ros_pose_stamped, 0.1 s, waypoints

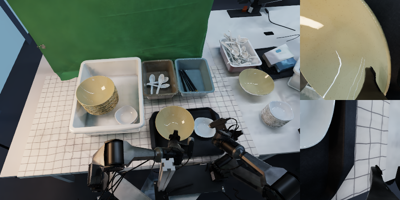R 141 -388 108, 29 -58 -76, 5 -79 62, 27. L 149 -92 83, 56 -12 -82, -80 21 -57, 36. Camera -159 42 990, 54 -3 -84, -7 -100 -2
right_pose: {position: {x: 0.1414, y: -0.3884, z: 0.1078}, orientation: {x: 0.936, y: 0.071, z: 0.133, w: 0.319}}
right_gripper: {position: 0.0266}
left_pose: {position: {x: 0.1486, y: -0.0920, z: 0.0830}, orientation: {x: -0.585, y: 0.755, z: -0.226, w: 0.193}}
left_gripper: {position: 0.0355}

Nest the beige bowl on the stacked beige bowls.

right_pose: {position: {x: 0.1422, y: -0.3891, z: 0.1070}, orientation: {x: 0.935, y: 0.073, z: 0.130, w: 0.321}}
right_gripper: {position: 0.0271}
left_pose: {position: {x: 0.1526, y: -0.0930, z: 0.0760}, orientation: {x: -0.582, y: 0.758, z: -0.226, w: 0.187}}
left_gripper: {position: 0.0346}
